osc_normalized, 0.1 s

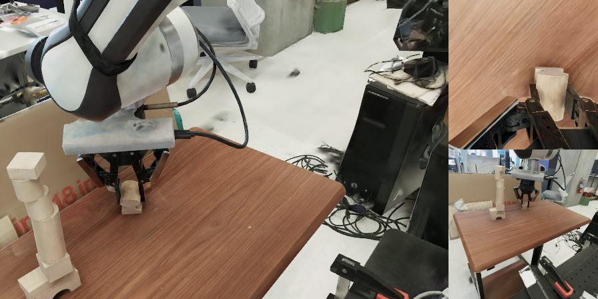R 680 -9 21, 0 -1 -100, 68 73 -1, 32. Camera 210 335 481, 52 -65 -55, -78 -63 0

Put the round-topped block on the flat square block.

[-0.001, 0.001, 0.014, 0.000, 0.000, 0.000, 0.99]
